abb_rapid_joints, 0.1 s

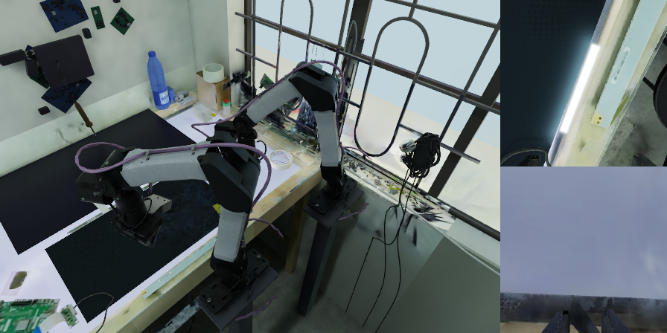R joints 28 105 61 -48 0 21, 262 -78 37, -3 -2 -100, 13 -99 1, 14. L joints 34 81 64 -73 0 104, 189 351 157, -1 0 -100, -94 -34 1, 39. Camera -330 493 856, 52 -51 -69, -70 -72 0
T_ROB_R: MoveAbsJ [28.3,105.2,60.9,-47.8,0.2,21.3], vmax, fine, tool0;
T_ROB_R: g_MoveTo 14.1;
T_ROB_L: MoveAbsJ [34.1,81.4,64.3,-73.4,-0.3,104.2], vmax, fine, tool0;
T_ROB_L: g_MoveTo 38.9;

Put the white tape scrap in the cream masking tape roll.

T_ROB_R: MoveAbsJ [28.2,102.6,62.0,-49.8,0.2,21.1], vmax, fine, tool0;
T_ROB_R: g_MoveTo 11.0;
T_ROB_L: g_MoveTo 39.1;
